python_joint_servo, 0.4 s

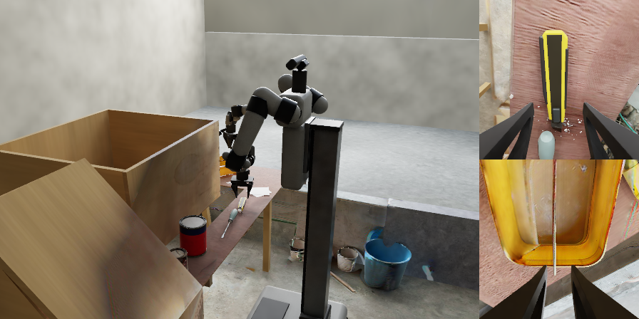R joints -25 55 -25 -95 -20 52 -75, 467 -400 147, 1 -1 -100, 77 -64 1, 25. L joints -22 25 -75 -115 18 89 -4, 235 4 54, -1 1 -100, -98 -22 0, 51. Camera -453 1739 919, 35 -87 -34, -93 -38 0
right.servo_j([-0.443, 0.962, -0.440, -1.649, -0.355, 0.907, -1.308])
right.gripper.move(0.025)
left.servo_j([-0.385, 0.439, -1.301, -2.008, 0.311, 1.555, -0.061])
left.gripper.move(0.051)

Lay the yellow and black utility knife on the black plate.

right.servo_j([-0.450, 0.959, -0.444, -1.640, -0.355, 0.904, -1.327])
right.gripper.move(0.026)
left.servo_j([-0.405, 0.435, -1.310, -1.980, 0.312, 1.517, -0.084])
left.gripper.move(0.052)
